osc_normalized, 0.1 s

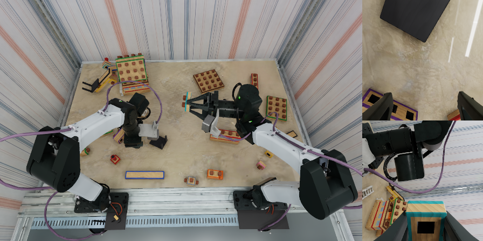R 264 -35 282, 13 99 0, 13 -1 99, 31. L 240 181 65, 2 0 -100, -100 -6 -3, 63. Camera -113 -6 845, 49 0 -87, -2 -100 -1

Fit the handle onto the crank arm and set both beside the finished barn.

[0.000, 0.000, 0.000, 0.000, 0.000, 0.000, 1.00, -0.029, 0.060, 0.001, -0.007, 0.001, 0.108, -0.39]
